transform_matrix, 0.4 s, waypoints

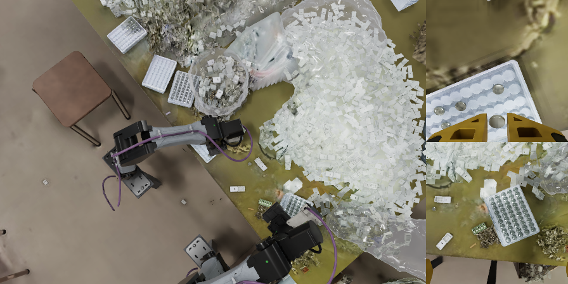R 276 -272 321, 51 1 -86, 1 -100 -1, 93. L 308 72 56, 7 -3 -100, -42 -91 0, 10. Camera 136 -95 1357, 13 14 -98, 73 -69 0
right matrix: 0.860 0.007 0.510 0.276 0.002 -1.000 0.011 -0.272 0.510 -0.009 -0.860 0.321; gripper: 0.093
left matrix: 0.906 -0.417 0.069 0.308 -0.416 -0.909 -0.034 0.072 0.077 0.002 -0.997 0.056; gripper: 0.010

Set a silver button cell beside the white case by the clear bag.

right matrix: 0.860 0.008 0.510 0.276 0.002 -1.000 0.012 -0.272 0.510 -0.009 -0.860 0.321
left matrix: 0.876 -0.477 0.071 0.354 -0.476 -0.879 -0.031 0.056 0.078 -0.007 -0.997 0.064; gripper: 0.005
